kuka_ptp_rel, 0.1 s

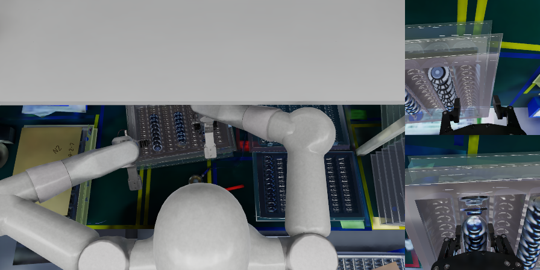R joints 96 3 -125 -67 -6 -34 51, 460 -2 78, 5 1 -100, -15 99 0, 40. L joints -103 63 126 -121 40 -10 -57, 395 255 125, 40 5 -91, -13 99 0, 52. Camera 36 4 1222, 33 0 -94, -1 -100 -1

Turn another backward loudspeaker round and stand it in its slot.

R: PTP_REL {A1 0.13, A2 0.19, A3 -0.02, A4 -0.54, A5 -0.22, A6 0.51, A7 -0.07}
R: GRIP(51.8)
L: GRIP(52.1)
